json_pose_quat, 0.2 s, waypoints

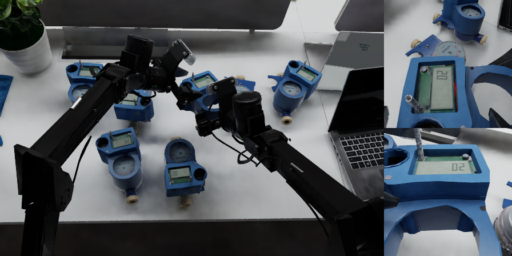R 475 -72 152, 71 43 -56, 48 -87 -6, 87. L 521 -11 194, 34 -78 -53, -86 -48 15, 87. Camera -1 0 871, 50 -2 -87, 3 -100 4
{"right": {"position": [0.475, -0.072, 0.152], "rotation": [0.141, -0.858, -0.207, -0.448], "gripper": 0.087}, "left": {"position": [0.521, -0.011, 0.194], "rotation": [0.300, 0.772, -0.409, 0.382], "gripper": 0.087}}

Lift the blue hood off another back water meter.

{"right": {"rotation": [0.141, -0.859, -0.208, -0.447], "gripper": 0.066}, "left": {"position": [0.525, -0.014, 0.186], "rotation": [0.296, 0.775, -0.405, 0.385], "gripper": 0.088}}
